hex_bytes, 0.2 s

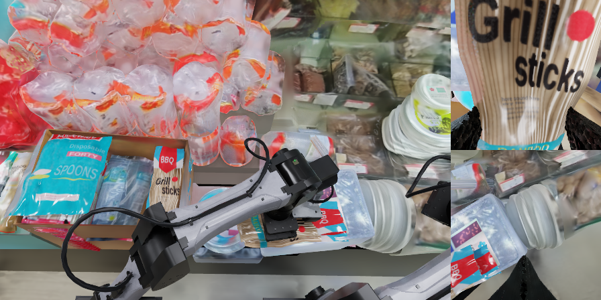R 418 574 202, 11 87 48, 90 12 -42, 0. L 116 710 201, -2 100 -4, 16 -4 -99, 71. Camera 1587, 1 88 48, 100 -1 0

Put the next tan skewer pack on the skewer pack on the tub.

800800800800800800FFF8288128557F97FA8345B8
